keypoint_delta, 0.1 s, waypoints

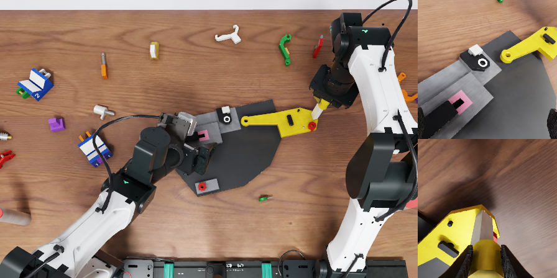R 290 786 365, 3 100 -2, 83 -4 -55, 22. L -26 783 268, 57 54 61, 81 -27 -52, 95. Camera 908, 0 95 32, 100 0 0

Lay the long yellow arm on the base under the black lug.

R495497500514498493478501518 L506492504502495500504498501
